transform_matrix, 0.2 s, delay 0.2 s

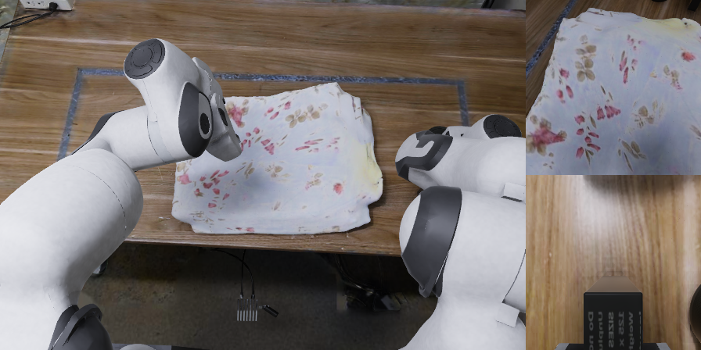R 437 -426 88, -1 0 -100, 100 -2 -1, 22. L 490 64 278, 14 -35 -93, -93 -38 0, 78. Camera 59 -17 1115, 35 1 -93, 3 -100 1
right matrix: 0.019 1.000 -0.014 0.437 1.000 -0.019 0.004 -0.426 0.003 -0.014 -1.000 0.088; gripper: 0.022
left matrix: 0.347 -0.927 0.144 0.490 -0.859 -0.375 -0.349 0.064 0.378 -0.003 -0.926 0.278; gripper: 0.078

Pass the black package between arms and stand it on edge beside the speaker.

right matrix: 0.016 1.000 -0.003 0.448 1.000 -0.016 -0.002 -0.431 -0.002 -0.003 -1.000 0.083; gripper: 0.018
left matrix: 0.346 -0.927 0.143 0.493 -0.859 -0.375 -0.350 0.063 0.378 -0.001 -0.926 0.277
